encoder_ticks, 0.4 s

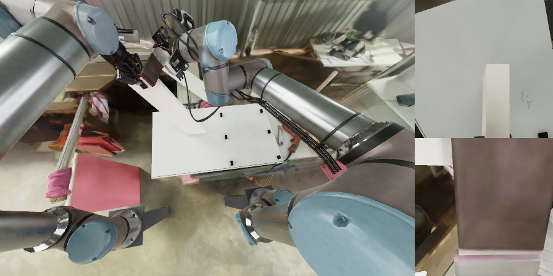R joints 108 -82 98 -164 -70 63, 597 76 455, 66 56 -49, 18 52 83, 60. L joints 68 -84 81 -90 -116 86, 514 160 389, -14 -43 -89, 95 -30 0, 16. Camera 73 4 781, 41 -13 -90, -15 -99 8
3278,1111,3163,183,1247,2760,60,2826,1098,2971,1026,723,3025,16

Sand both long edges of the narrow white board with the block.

3257,1102,3234,121,1261,2749,21,2826,1098,2971,1026,723,3025,0
